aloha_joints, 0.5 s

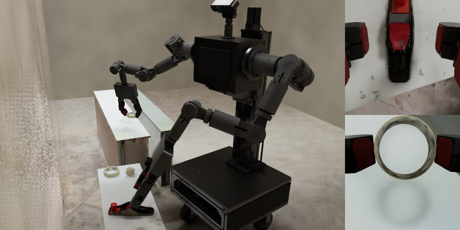R joints 135 -44 127 34 -17 -95 -91, 158 -965 513, -22 -14 -96, -54 84 0, 61. L joints -120 -93 139 -85 -13 77 -16, 686 118 575, 40 -29 -87, -62 -79 -2, 106. Torso joints 395. Base. Camera 1195 1133 1357, -53 -77 -34, -82 57 0
[-2.091, -1.615, 2.430, -1.485, -0.229, 1.352, -0.284, 1.00, 2.365, -0.768, 2.223, 0.601, -0.301, -1.658, -1.591, 0.58, 0.395, 0.000, 0.000, 0.000]

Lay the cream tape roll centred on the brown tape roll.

[-2.091, -1.615, 2.430, -1.485, -0.229, 1.352, -0.284, 1.00, 2.393, -0.753, 2.200, 0.666, -0.301, -1.745, -1.616, 0.47, 0.395, 0.000, 0.000, 0.000]
